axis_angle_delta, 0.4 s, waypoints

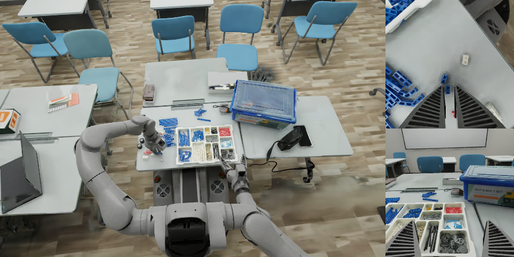R 362 -249 158, 93 2 -37, 2 -100 -3, 119. L 490 196 15, -1 -1 -100, -77 64 0, 17. Camera -129 -33 1271, 53 -1 -85, -5 -100 -3

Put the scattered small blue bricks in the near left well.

left position: 0.1 0.1 -0.2; rotation: 0.80 -0.53 0.30 0.3; gripper: 1.2
